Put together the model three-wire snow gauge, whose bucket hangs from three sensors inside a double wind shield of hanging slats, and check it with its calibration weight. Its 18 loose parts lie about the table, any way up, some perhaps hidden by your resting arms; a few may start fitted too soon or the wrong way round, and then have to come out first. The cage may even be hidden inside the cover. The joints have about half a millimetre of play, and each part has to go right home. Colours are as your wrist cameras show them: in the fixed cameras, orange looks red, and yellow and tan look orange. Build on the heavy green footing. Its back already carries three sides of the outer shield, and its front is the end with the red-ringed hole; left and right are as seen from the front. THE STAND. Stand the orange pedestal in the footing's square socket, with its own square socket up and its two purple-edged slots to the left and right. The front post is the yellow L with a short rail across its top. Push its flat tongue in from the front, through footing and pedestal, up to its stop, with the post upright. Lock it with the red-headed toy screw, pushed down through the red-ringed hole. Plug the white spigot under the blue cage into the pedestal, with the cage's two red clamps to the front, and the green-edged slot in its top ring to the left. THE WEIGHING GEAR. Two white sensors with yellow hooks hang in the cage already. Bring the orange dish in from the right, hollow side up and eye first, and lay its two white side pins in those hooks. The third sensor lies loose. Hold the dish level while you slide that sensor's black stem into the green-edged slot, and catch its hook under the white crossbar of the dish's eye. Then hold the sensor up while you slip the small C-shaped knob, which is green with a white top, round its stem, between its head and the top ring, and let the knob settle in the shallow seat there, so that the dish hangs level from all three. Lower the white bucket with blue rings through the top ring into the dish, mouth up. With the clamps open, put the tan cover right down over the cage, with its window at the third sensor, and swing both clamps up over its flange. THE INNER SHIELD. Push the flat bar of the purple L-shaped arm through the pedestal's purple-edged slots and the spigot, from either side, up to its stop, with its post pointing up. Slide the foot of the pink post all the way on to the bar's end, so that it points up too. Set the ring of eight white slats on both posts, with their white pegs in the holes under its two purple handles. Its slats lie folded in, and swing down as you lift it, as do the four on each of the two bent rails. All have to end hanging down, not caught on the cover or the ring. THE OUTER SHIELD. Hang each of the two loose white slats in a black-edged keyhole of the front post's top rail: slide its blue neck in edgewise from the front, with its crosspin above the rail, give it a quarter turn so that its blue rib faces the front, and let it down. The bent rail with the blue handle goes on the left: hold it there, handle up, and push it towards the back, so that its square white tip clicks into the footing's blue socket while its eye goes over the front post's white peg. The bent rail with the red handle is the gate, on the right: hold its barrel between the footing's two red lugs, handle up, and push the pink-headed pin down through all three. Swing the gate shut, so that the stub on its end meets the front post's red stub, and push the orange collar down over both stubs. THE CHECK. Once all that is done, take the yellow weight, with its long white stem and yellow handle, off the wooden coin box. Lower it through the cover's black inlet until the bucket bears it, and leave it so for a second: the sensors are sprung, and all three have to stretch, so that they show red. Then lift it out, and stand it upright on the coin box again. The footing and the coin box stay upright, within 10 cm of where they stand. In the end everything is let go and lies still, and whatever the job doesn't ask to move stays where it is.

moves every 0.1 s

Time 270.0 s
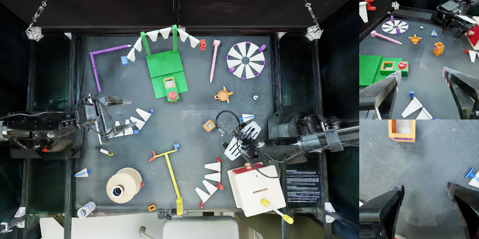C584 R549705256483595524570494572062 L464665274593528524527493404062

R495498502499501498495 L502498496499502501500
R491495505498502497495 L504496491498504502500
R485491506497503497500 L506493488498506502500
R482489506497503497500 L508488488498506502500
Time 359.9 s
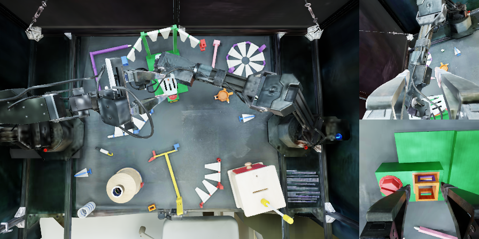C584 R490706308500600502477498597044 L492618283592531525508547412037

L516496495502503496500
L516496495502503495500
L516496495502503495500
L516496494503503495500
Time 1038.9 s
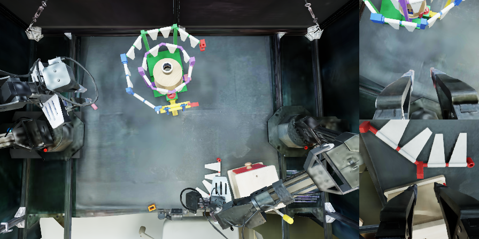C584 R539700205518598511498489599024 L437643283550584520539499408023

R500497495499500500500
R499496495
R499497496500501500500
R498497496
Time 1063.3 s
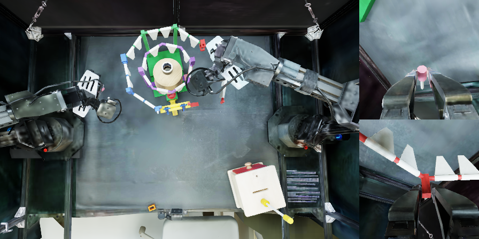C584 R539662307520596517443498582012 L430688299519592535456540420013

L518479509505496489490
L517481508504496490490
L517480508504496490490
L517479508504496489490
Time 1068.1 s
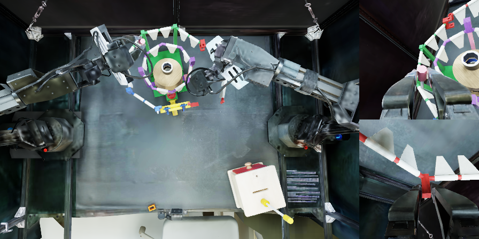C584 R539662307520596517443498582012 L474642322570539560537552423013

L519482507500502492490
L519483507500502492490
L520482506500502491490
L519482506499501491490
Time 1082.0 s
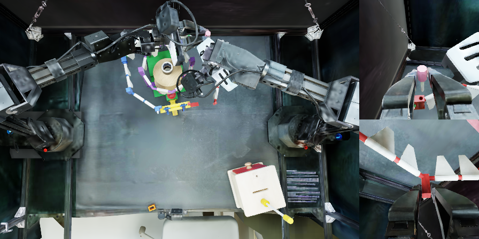C584 R533662306523596518444498583012 L520643328597513520520502402013

L498516503
L498517504499499503490
L498512503
L498507503
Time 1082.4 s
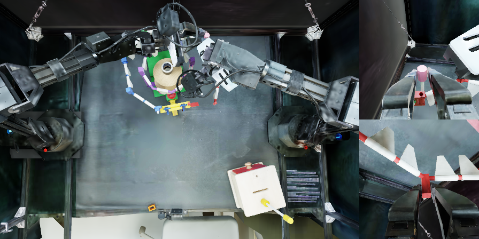C584 R533662306523596518444498583012 L520646329597515520520501402013

L499504502
hold
hold
hold
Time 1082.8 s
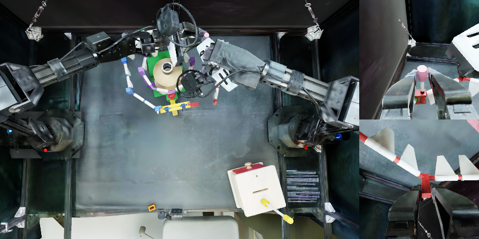C584 R533662306523596517444498583012 L520647329597515520520501402013

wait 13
L500502500
L499505500
L500507499
L500509499
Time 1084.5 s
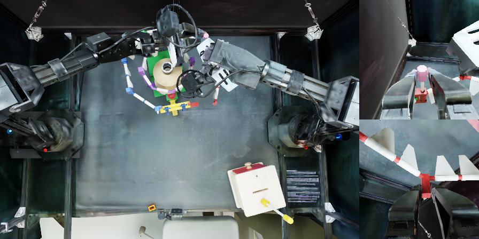C584 R533662306523596517444498583012 L520648329597515520520502402013

L500510499
L500509499
L500509500
L500509500
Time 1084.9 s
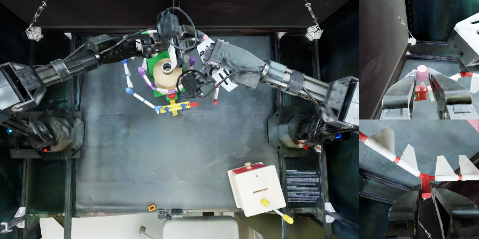C584 R533662306523596517444498583012 L520651329597515520520502402013

L500510500
L500512500
L500514500
L500511500
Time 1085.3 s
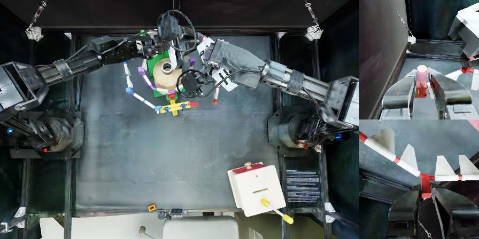C584 R533662306523596517444498583012 L520654329597515520520502402013

L500509500
L500510500
L500510500
L500511500
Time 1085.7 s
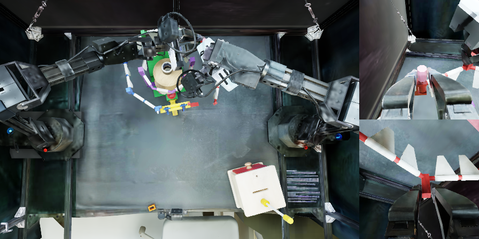C584 R533662306523596517444498583012 L520656329597515520520502402013

L499509500
L499505500
L500503500
L500503500
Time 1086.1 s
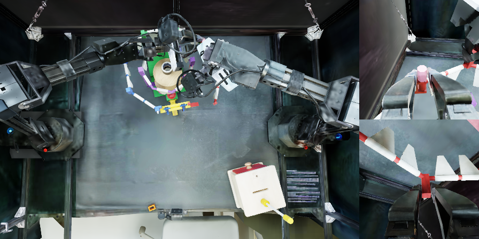C584 R533662306523596517444498583012 L520657329597515520520502402013

L499504500
L499504500
L500502500
L500502500
L500503500
L500502500
L500502500
L500502500
L500502500
L500502500
L500502500
L500502500
L500500500
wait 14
L500500500500500500514
L500500500500500500513
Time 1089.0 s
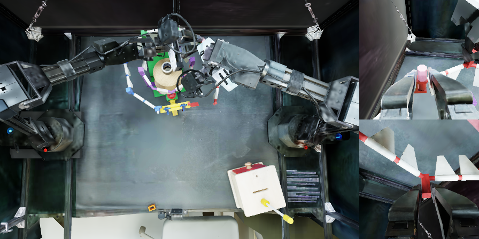C584 R533662306523596517444498583012 L520658329597516520520501402019

L500498500500500500510
L500493500
L500494500
L500494500
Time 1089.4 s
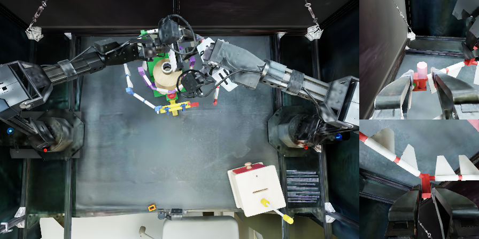C584 R533662306523596517444498583012 L520659329597516520520501402025

L500494500
L500494500
L500495500
L500494500
L500494500
L500496499
L500497500
L500498500
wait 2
L486494497
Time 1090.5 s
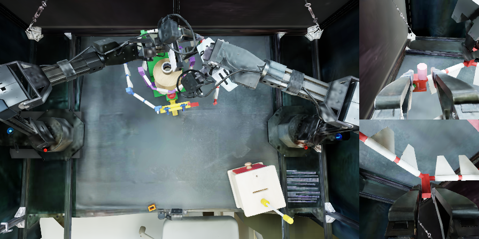C584 R533662306523596517444498583012 L519658329597516520520501402025

L472490495501499499500
L476493497
L483479503502492499500
L487463507503486500500
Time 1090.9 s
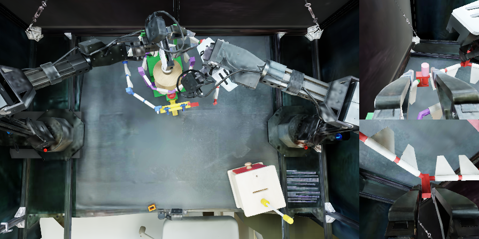C584 R533662306523596517444498583012 L511650330595513527527504404025

L486448498501483501500
L486446489498483502500
L484450473494488504505
L481456463489492506505
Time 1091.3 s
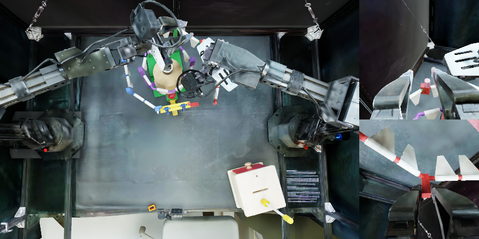C584 R533662306523596517444498583012 L505630325588516544544502410028

L484469462490498506505
L492485474493502505500
L495492474491504504500
L494491470490504504500
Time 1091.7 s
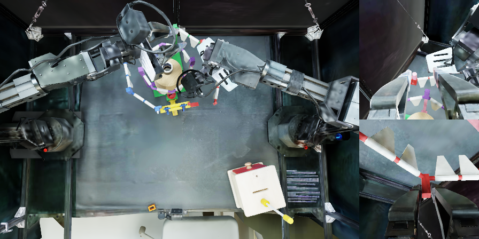C584 R533662306523596517444498583012 L500623314587525542544496410031

L497492474494503503500
L497493471495506504500
L495495468495508505500
L494492463494509505500
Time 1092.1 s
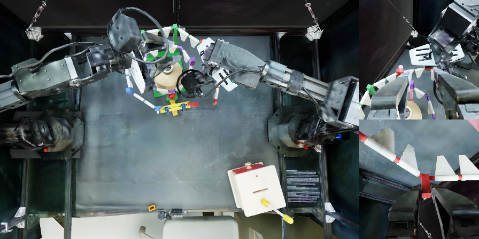C584 R533662306523596517444498583012 L497618304589531533538491408031

L497495472496507503500
L500501470495508504500
L501505465494509506500
L501505458493511506500
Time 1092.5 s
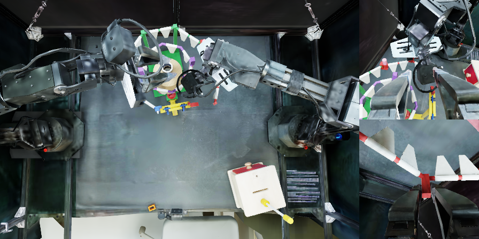C584 R533662306523596517444498583012 L495617294590536524531485406031

L503504468496508505500
L507511471496507506500
L511519470495506507500
L513525463493507509500
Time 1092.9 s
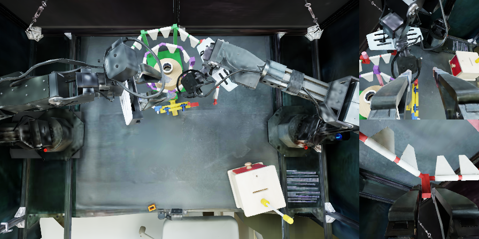C584 R533662306523596517444498583012 L496618281590542512523480405031

L512522474495505508500
L514526476496504508500
L515530475495504509500
L516535468495505511500
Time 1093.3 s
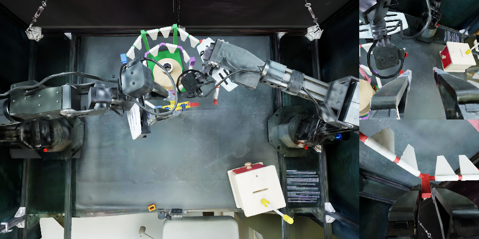C584 R533662306523596517444498583012 L499624272587549505520474405031

L513528475497504509500
L512528476497503509500
L511531473497502509500
L511535468497503511500
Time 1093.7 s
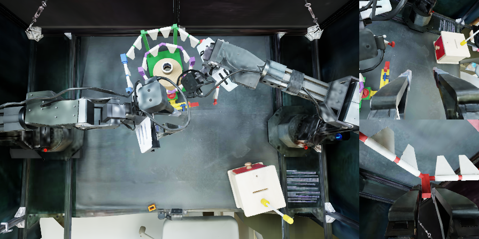C584 R533662306523596517444498583012 L502632263582557499519470407031

L509528475498504508500
L508529476498503509500
L507531474498502510500
L506535466498503511500
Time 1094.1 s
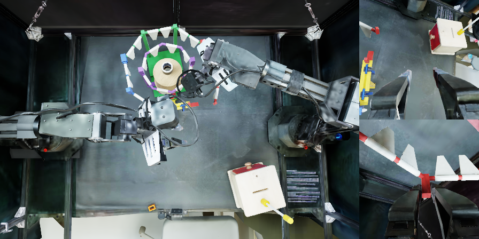C584 R533662306523596517444498583012 L503639254577564494520468407031

L505527473499503508500
L504527474500502508500
L503530473500502510500
L502535467500503511500
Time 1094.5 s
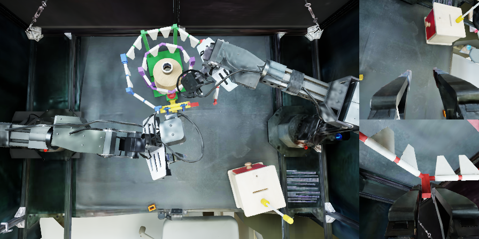C584 R533662306523596517444498583012 L503647244571570491521467408031

L502527474500503508500
L500527475500502508500
L499530473500501509500
L497534468501501511500
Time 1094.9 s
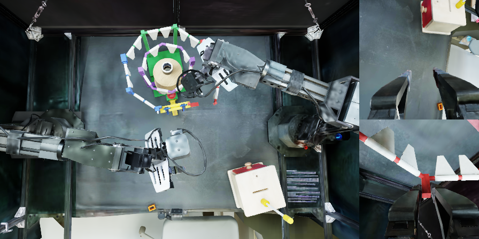C584 R533662306523596517444498583012 L503654235564576488523466409031

L498527474502502509500
L497527475502502508500
L495530474502501509500
L493534469503501510500
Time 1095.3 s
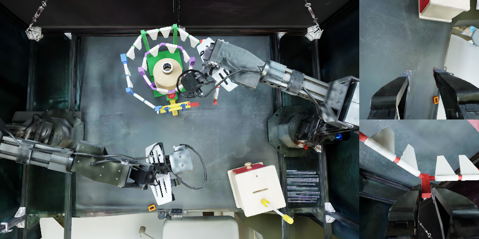C584 R533662306523596517444498583012 L501662226557581488526468409031

L494527475503502508500
L493527476503502507500
L492530476503501508500
L489533472504501509500
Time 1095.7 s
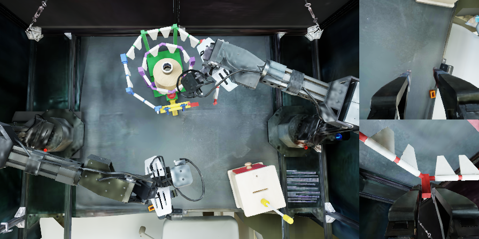C584 R533662306523596517444498583012 L498669217550586488528471408031

L491527476504502507500
L490526478504501507500
L488529477505500508500
L485533473506500508500
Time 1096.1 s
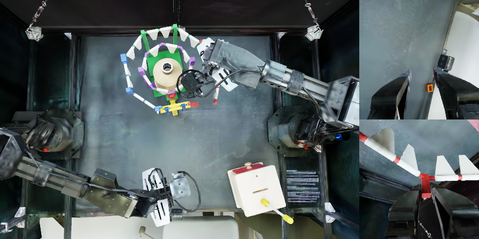C584 R533662306523596517444498583012 L494676209543590491530476408031

L488526478505502506500
L487525479505502506500
L485528479506500506500
L481532476507500507500
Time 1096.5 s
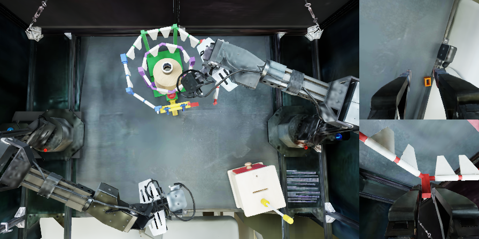C584 R533662306523596517444498583012 L489684201537593494532482407031

L485525480506501505500
L484525482506501505500
L482527482507500505500
L479531481508500506500
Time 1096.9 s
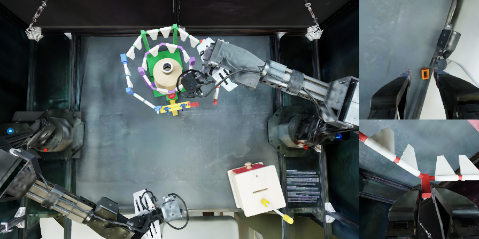C584 R533662306523596517444498583012 L483690194531595499534488407031

L482525483507501504500
L485522487507501503500
L487520490507500503500
L488520492506500503500
